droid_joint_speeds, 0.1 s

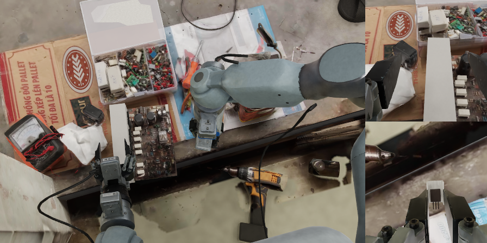R joints 16 73 -96 73 3 15 -51, 401 -58 34, -20 7 -98, 36 93 -1, 15. L joints 93 -64 -16 -121 -22 19 -20, 426 186 187, 89 -8 -44, -9 -100 0, 63. Camera 116 83 1327, 27 -7 -96, -26 -97 0

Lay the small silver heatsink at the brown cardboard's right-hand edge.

[-0.06, -0.03, 0.27, -0.14, 0.60, -0.89, -0.06, 1.00, 0.00, 0.00, 0.00, 0.00, 0.00, 0.00, 0.00, 0.37]
